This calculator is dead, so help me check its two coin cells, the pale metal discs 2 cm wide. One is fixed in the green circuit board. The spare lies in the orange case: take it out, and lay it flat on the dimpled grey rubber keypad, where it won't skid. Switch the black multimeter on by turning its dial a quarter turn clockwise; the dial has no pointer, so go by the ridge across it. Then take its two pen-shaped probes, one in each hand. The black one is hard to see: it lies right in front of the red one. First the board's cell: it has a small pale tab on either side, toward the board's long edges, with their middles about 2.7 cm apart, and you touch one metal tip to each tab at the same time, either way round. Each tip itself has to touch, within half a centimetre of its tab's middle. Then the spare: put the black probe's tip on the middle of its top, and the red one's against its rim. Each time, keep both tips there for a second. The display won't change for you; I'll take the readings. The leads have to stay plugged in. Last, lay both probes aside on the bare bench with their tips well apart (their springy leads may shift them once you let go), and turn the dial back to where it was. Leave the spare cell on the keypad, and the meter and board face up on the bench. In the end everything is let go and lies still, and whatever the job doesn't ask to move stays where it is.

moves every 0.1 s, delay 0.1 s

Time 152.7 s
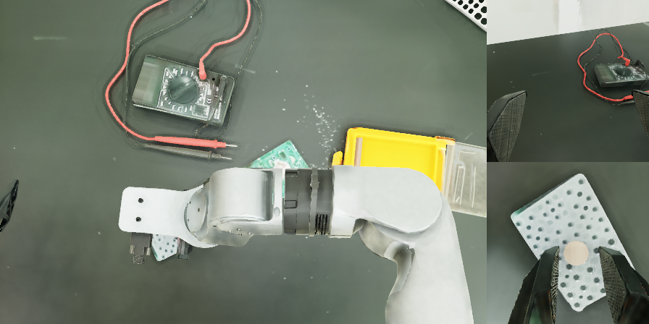C580 R476675260469595505506497600030e530621260 L430641276537526589593493463082e436649204

hold
hold
hold
R501491500 L511505509495498502500
R501482500 L521511518489497503500
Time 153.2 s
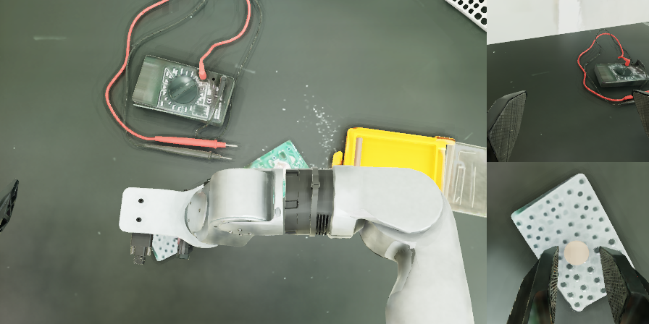C580 R476675260469595505506497600030e530621260 L430641277537526589593492464082e436649205

R500476499 L527513522486496505500
R504476502 L527516522485495505500
R511479504499501500500 L528518522484495505500
R514481506 L527518521484495505500
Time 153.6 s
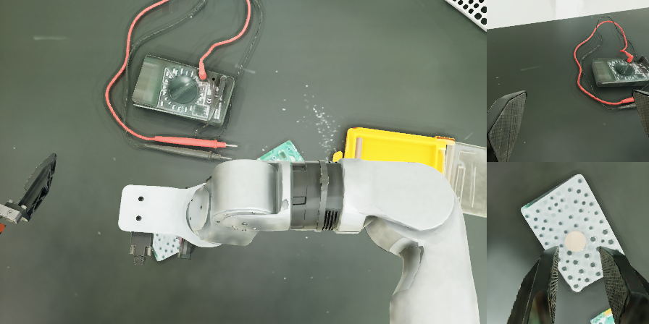C580 R478669260470595505506497600030e532617261 L440645284532540586594492468082e435649212

R520485508500501500500 L527519521483495505500
R528489511500502499500 L527521521483494505500
R531491513 L529520519483496504500
R531493513500501499500 L537518517482498502462e490477535
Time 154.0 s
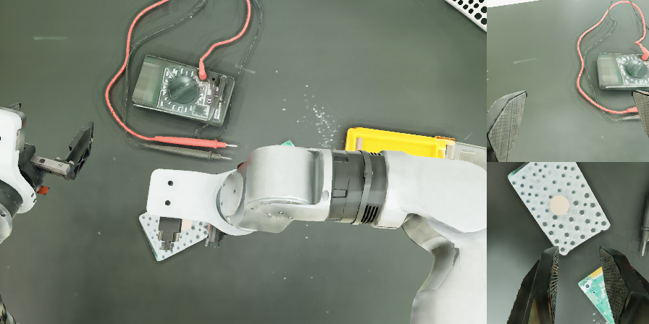C580 R487666263472596505509498600030e540614261 L447651293521555581597497477082e434646225

R533493514501501500500 L541516519481498501462
R532494515501502500500 L538516518482498501476
R533496514501502499510 L533519515483497502494
R534496514500501499510 L530519514484495503500e510485527
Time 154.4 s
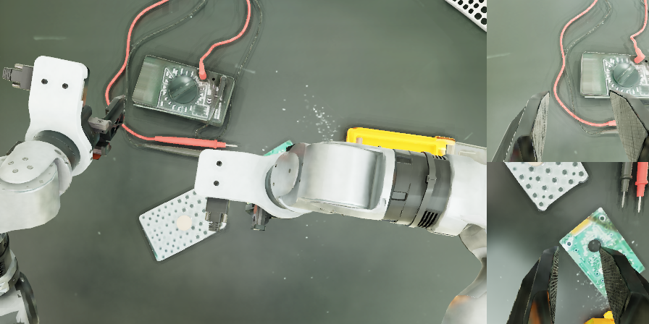C580 R499664267474596505511498599032e550610258 L459655300515570569598497482046e435640238

R533496515501501499506 L529515514487494502500e510485525
R533495516502501499500 L525513510491490501500
R532495516501501499500 L523511506494487499500
R532495516502501498500 L521506504497487499500
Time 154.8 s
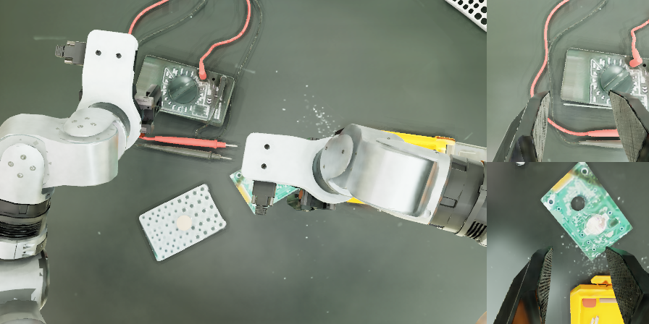C580 R512663271475597504514499599040e558606253 L467662304506580560600499491045e439637246

R521496512 L513500504499491499500
R510497508 L514500504500489499500
R502498506 L516501504500486499500
R501498505 L517501505500486500500
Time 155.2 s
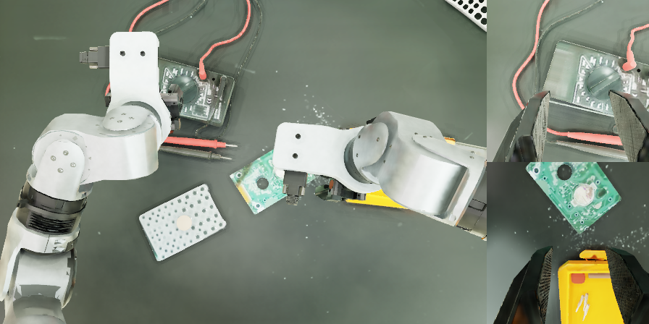C580 R518662273477597504513499599040e562603250 L472664304499583556600498505045e445640247

R501498505 L509501505500488501500
R500497505 L506502505500492501500
R500497505 L506503504500494500500
R500498504 L506501504500496500500
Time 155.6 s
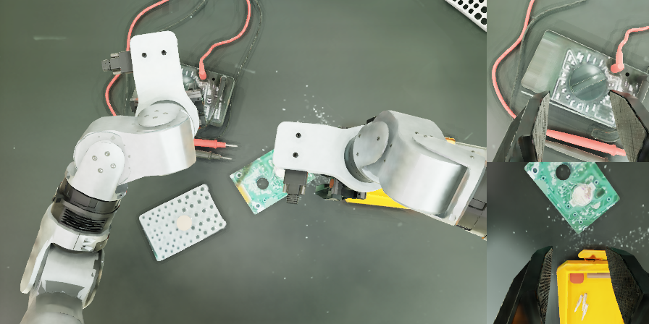C580 R518662274477597505513498599040e562603250 L476667304491584553598499518045e451641247

R500499502 L506500504500497500500
L506500504501497500500
L506500504501497500500
L506499504
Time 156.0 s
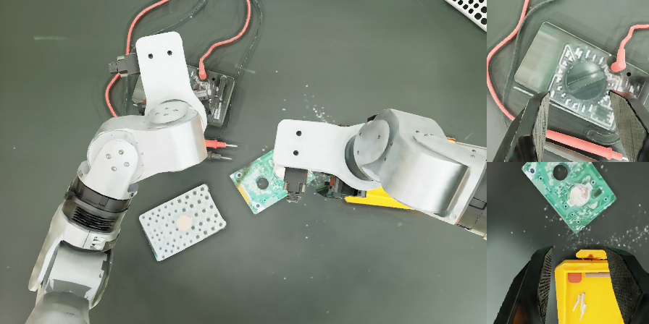C580 R518662274477597505514498599040e562603250 L476669304489585551597499523045e453642248

L504498503
L504496504
L504495503
L503495503
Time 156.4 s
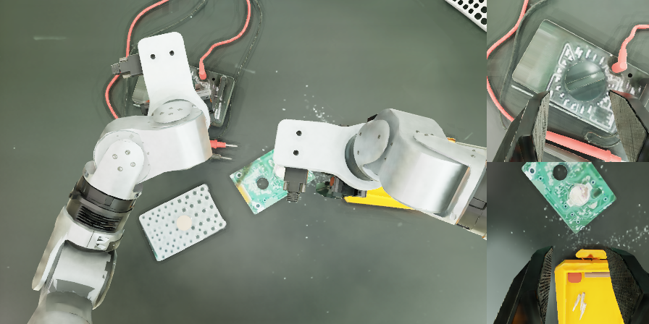C580 R518662274477597505514498599040e562603250 L477670304487585551597500525045e453642248

L504495503
L504495503
L503495503
L502496503
L501497502
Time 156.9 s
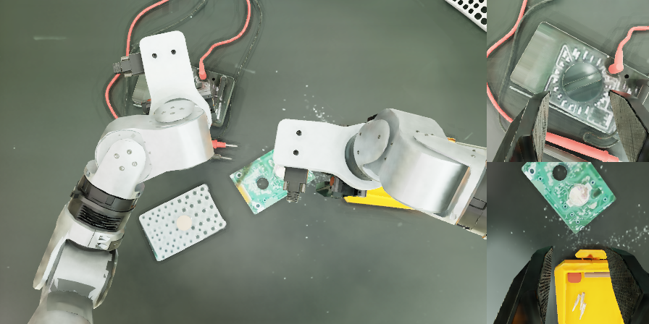C580 R518662274477597505514498599040e562603250 L477670305487585551597500524045e454642248

hold
hold
hold
L500503503499499500500
L500506505
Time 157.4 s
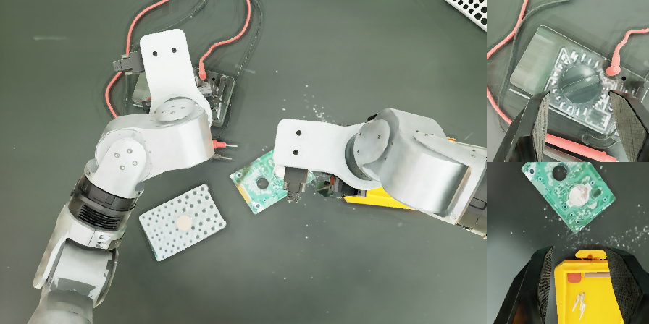C580 R518662274477597505514498599040e562603250 L477669305488584552597499524045e454641248

L499508506
L498508505498500500500
L498507504
L498508502
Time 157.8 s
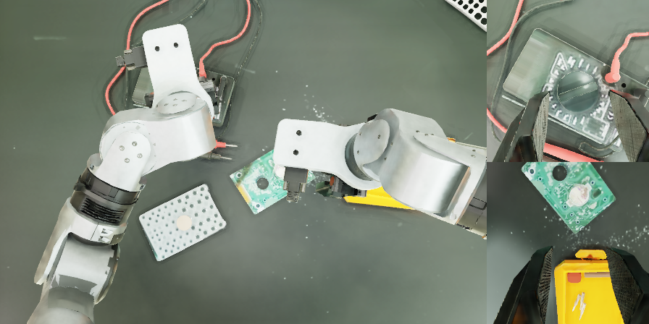C580 R518662274477597505514498599040e562603250 L478671307488585551597499524045e454641249

L497508501
L497506500
L497504500
L497503499
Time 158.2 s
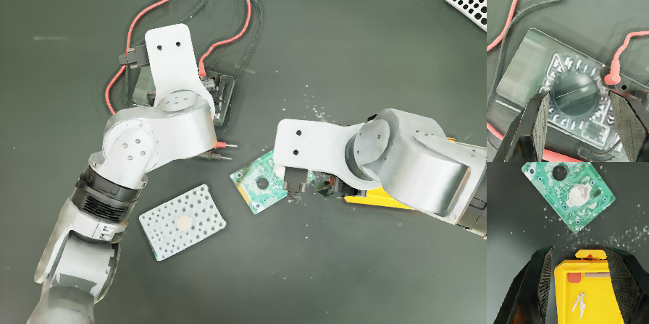C580 R518662274477597505514498599040e562603250 L478672308489585551597499524045e455640249

L497503499
L497503499
L497503499
L497503499
L498502499
hold
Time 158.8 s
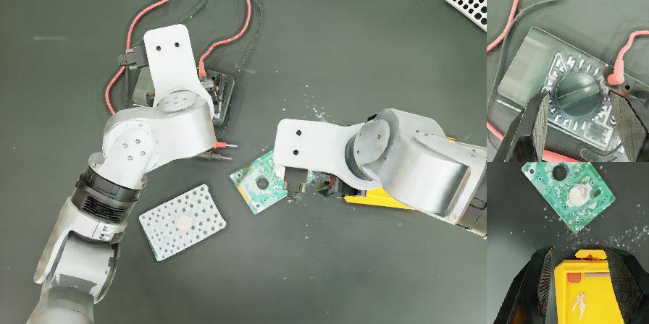C580 R518662274477597505514498599040e562603250 L478673307488585551597499524045e454641249

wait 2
L500501500
L500502500
L500502500
L500502500
L500502500
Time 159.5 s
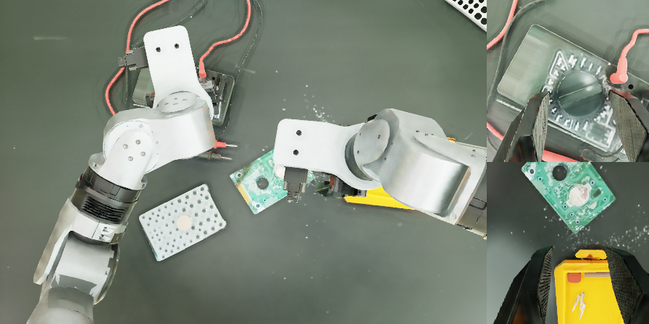C580 R518662274477597505514498599040e562603250 L477674307488586550597499524045e454641249

L500502500
L500502500
L500500500
hold
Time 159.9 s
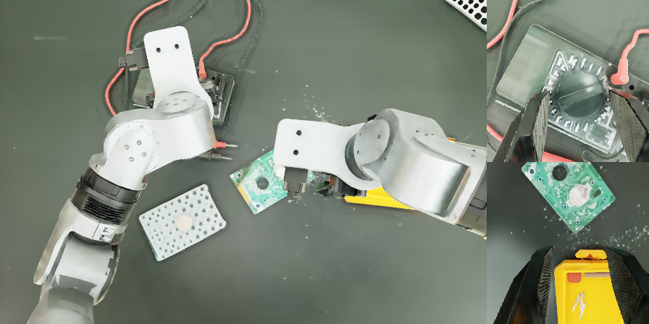C580 R518662274477597505514498599040e562603250 L477674307488585551597499525045e454641249

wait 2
L500501500
L501502500
L500502500500500500479
L500502500500500500479
L502502499500500499487
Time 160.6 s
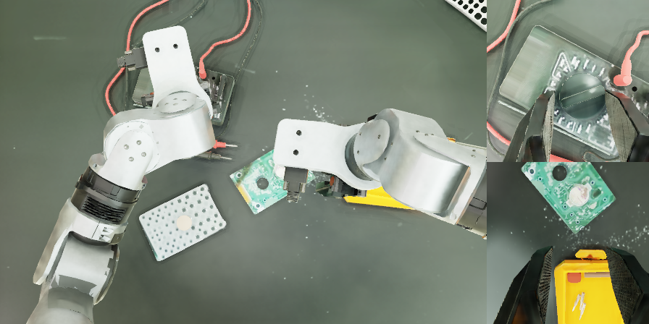C580 R518662274477597506514498599040e562603250 L477674308487585551597500525036e454641249

L501502499500500500490
L501502499500500500490
L501502499499501500490
L501502499
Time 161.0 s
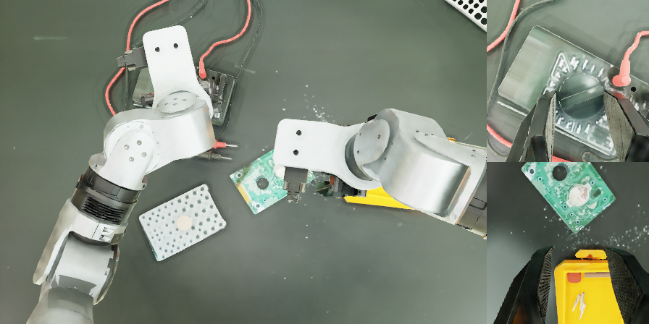C580 R518662274477597506514498599040e562603250 L477674308487585551597500525035e454641249

L501502499
L501502499
L501502499
L501502499
L501502499
L501502499
L501502499
L501502499500508500490
L501502499500516500490
L501502499499522500490
L501502498498523500490
L501502498498523500490
